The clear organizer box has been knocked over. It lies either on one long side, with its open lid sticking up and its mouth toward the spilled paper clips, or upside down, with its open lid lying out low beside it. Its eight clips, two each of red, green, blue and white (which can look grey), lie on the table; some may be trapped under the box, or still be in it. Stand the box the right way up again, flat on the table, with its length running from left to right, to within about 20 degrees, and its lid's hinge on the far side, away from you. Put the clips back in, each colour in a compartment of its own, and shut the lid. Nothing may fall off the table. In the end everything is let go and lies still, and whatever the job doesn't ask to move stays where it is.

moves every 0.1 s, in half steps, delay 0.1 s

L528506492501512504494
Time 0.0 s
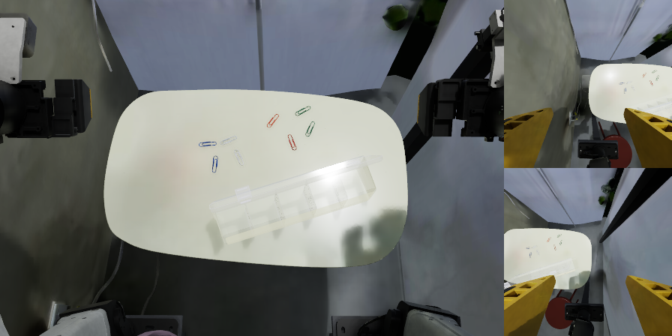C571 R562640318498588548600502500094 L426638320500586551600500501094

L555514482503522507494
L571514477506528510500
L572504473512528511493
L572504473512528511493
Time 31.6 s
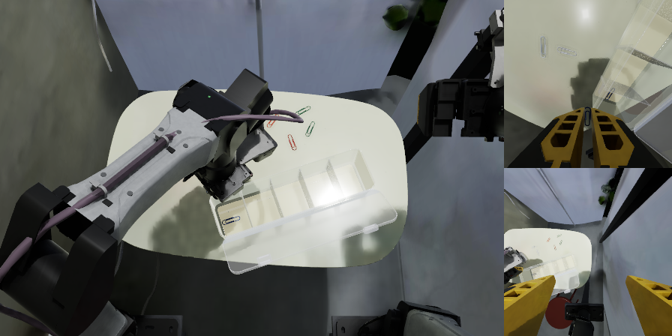C571 R562640318498588548600502500094 L480697311498600498562500422007

L522474466503544495494
L516478475503532495494
L516476477503526495494
L514476476503524495494
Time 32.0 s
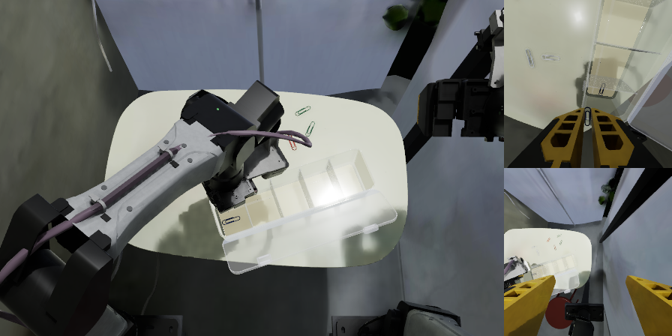C571 R562640318498588548600502500094 L482696307498600498547499412007

L516476475503526495494
L516476475501528494494
L516476475501528494494
L513476478501522494494
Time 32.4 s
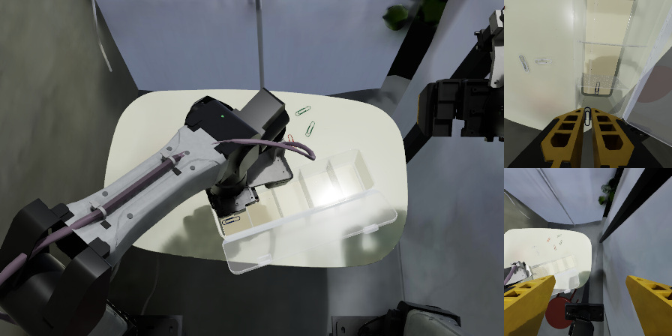C571 R562640318498588548600502500094 L483696305497600498539499408007

L512476484504516493494
L509478488504512493494
L509478490504510493494
L510478490504510493494
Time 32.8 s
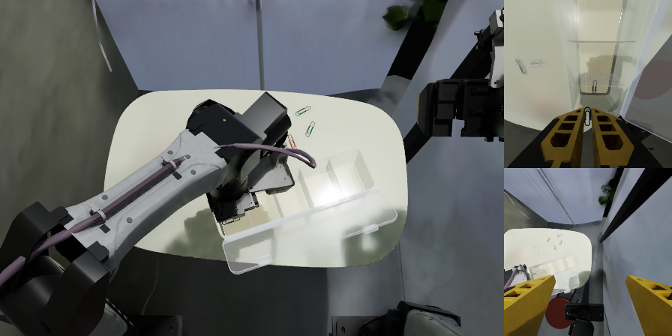C571 R562640318498588548600502500094 L483696303497600497534499406007

L510478490504508493494
L510482494503506495494
L507490496
L505496497
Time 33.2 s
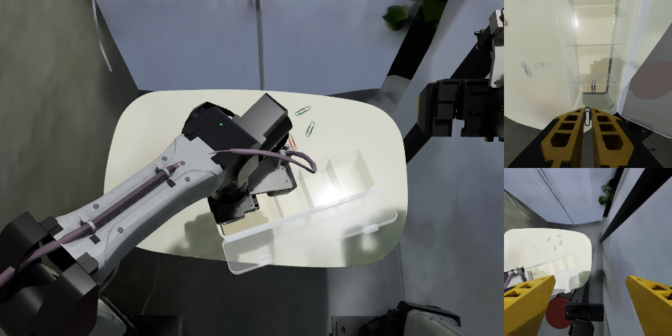C571 R562640318498588548600502500094 L484693303499600500531500405007

L504496499
L504496501
L504496501
L504496501
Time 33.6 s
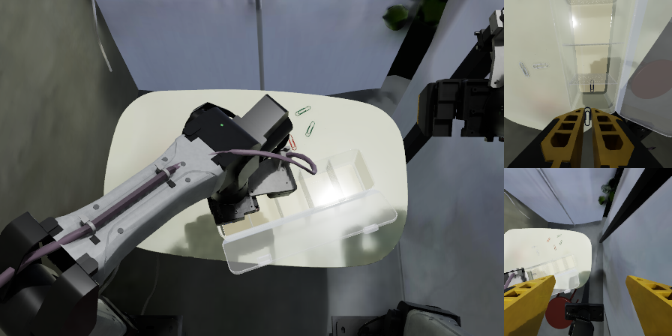C571 R562640318498588548600502500094 L484693302499600499531499405007

L503498503
L503496503
L501496502
L501496502
L503496503
L503498497500498498494
L503500488500496498494
L501532488
L498564489
L491588488495494503494
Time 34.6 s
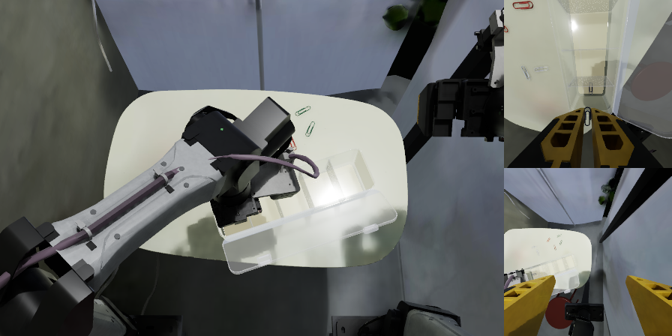C571 R562640318498588548600502500094 L486694302502600501530501405007

L485594484492496506494
L485576484492496508514
L484558482490496510506
L487536485492496508500
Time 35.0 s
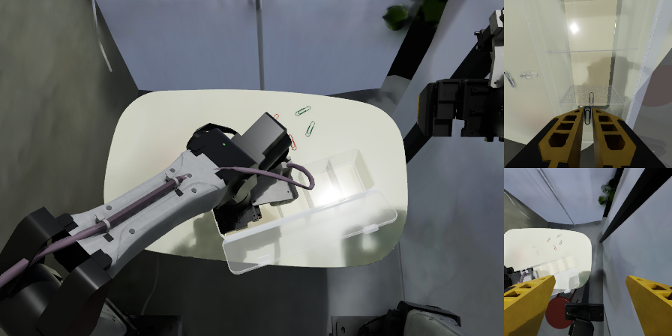C571 R562640318498588548600502500094 L486703302503600502531501405013

L489528485492496506500
L490504483492496506500
L490478483492496506500
L493448488495498505500
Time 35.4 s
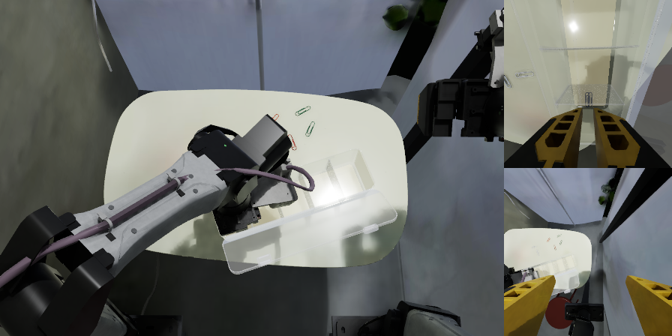C571 R562640318498588548600502500094 L485703300501600500531500405013

L505424503
L506440536505494495500
L501468566505492495500
L492494580502492499500
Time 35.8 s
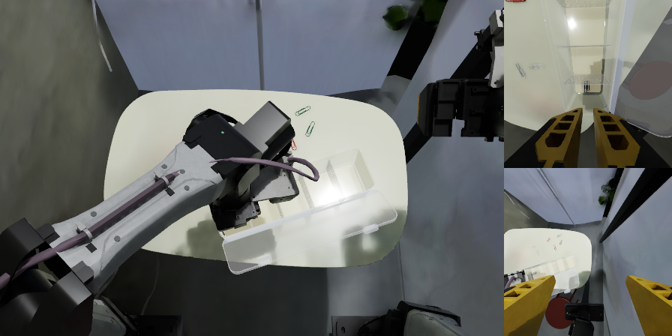C571 R562640318498588548600502500094 L486692302502600500532500405013

L482518586497494503507
L481530584495496503507
L483534584495496503500
L484544580496496501500
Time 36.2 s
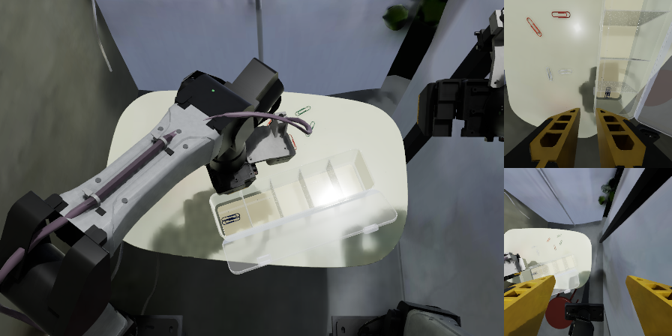C571 R562640318498588548600502500094 L484691317503600502537501407019

L486554577496496499500
L488560571496496499500
L488548551
L490544543496498501508
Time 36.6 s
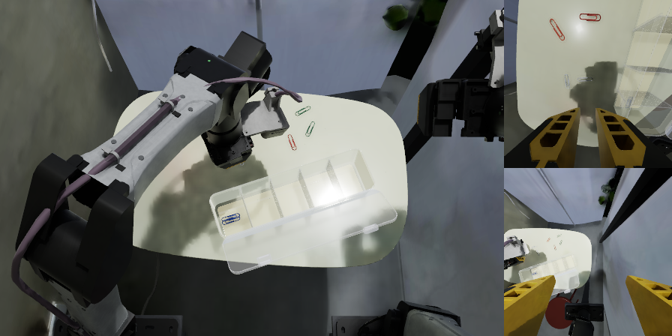C571 R562640318498588548600502500094 L483697328504600501540500408019

L493542539498496500508
L493546541
L488546532
L489540528
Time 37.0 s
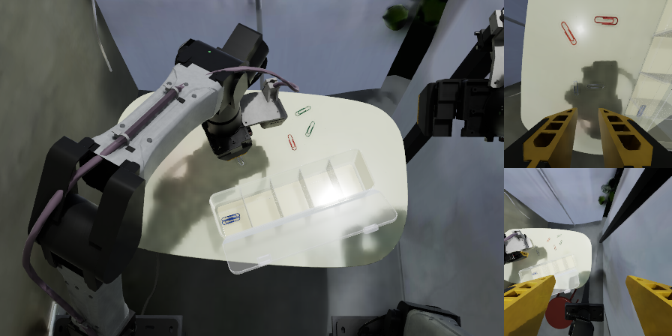C571 R562640318498588548600502500094 L483700332504600502540500409026

L490536524
L490534524496496499500
L490536524
L490536524
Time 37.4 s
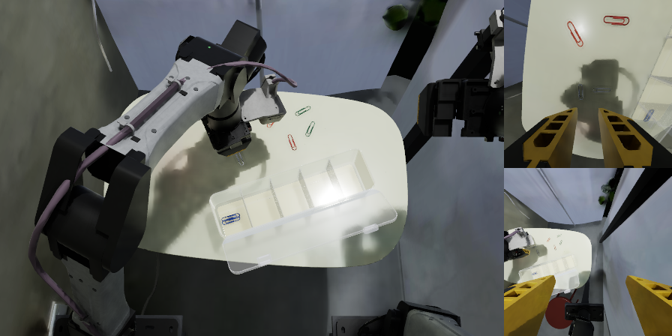C571 R562640318498588548600502500094 L483702335505600502541500409026

L491536521
L490532516
L491528512
L491526510
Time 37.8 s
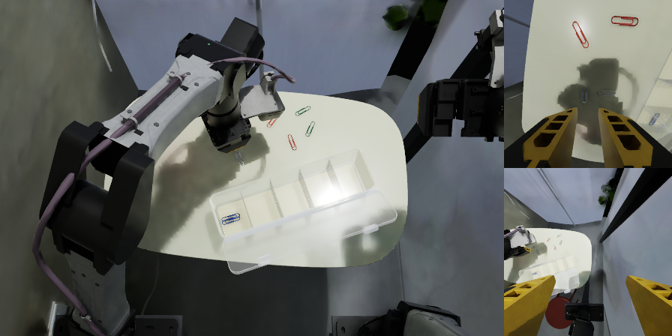C571 R562640318498588548600502500094 L482704337505600502541499409026

L491526510
L491526510
L491526510
L491522504
L495512503
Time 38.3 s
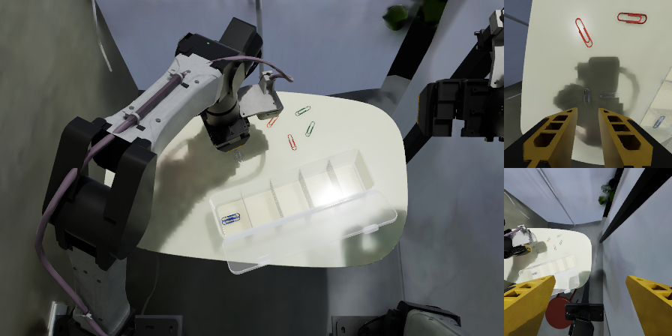C571 R562640318498588548600502500094 L482706338505600501542499409026

L498504501
hold
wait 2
L498526500500502500500
L496550499500506500500
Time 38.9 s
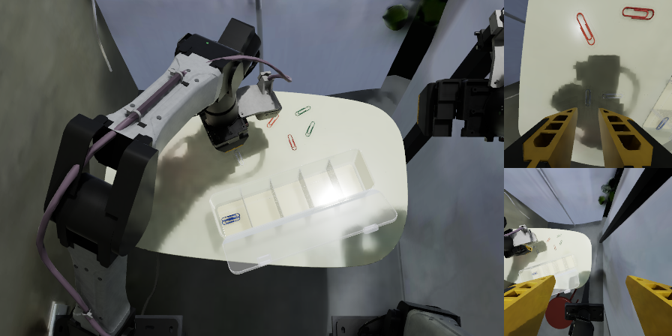C571 R562640318498588548600502500094 L482707339505600501542499409026

L493558488497506503500
L487558475490504506500
L489540477491502504500
L490526481493502503500
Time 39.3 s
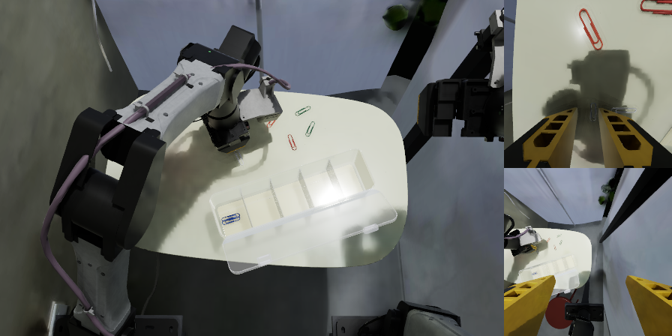C571 R562640318498588548600502500094 L482714340506600503540500408026

L490520479495502503500
L490520479495500505500
L490520479495500505500
L490520479495500505500
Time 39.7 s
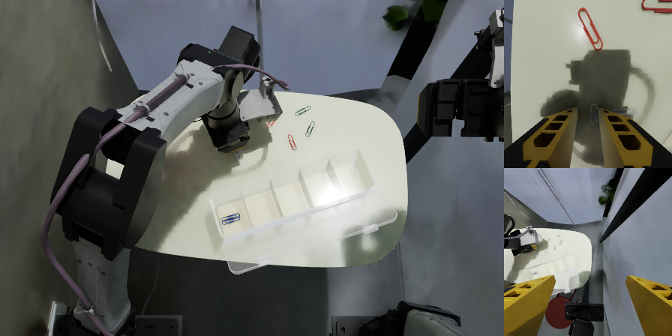C571 R562640318498588548600502500094 L482714340507600503540500408026

L490520479495500505500
L490520479493500504500
L490520479493500504473
L490520479493500504473
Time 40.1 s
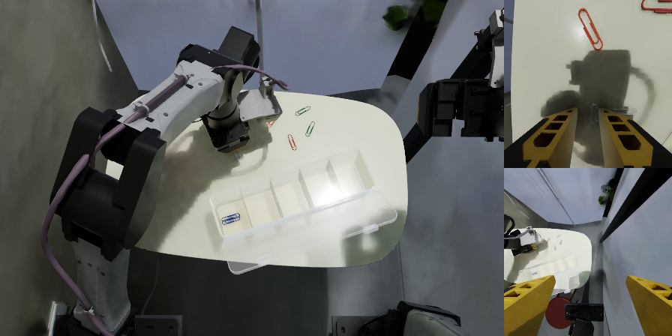C571 R562640318498588548600502500094 L482714340507600503539500408017

L488520481494500507492
L486518482494500507494
L486518482494500507494
L486518482494500507494
L486498482494500507494
L486476482494500507494
L502448455496502509494
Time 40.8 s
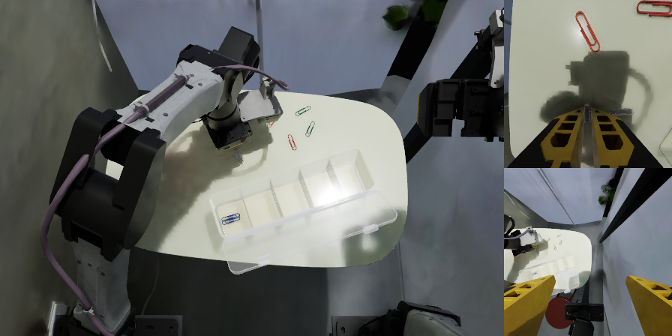C571 R562640318498588548600502500094 L482714339508600502539499408007

L521422435498504508494
L540396423507506506494
L552384416510506502494
L544406416507502504494
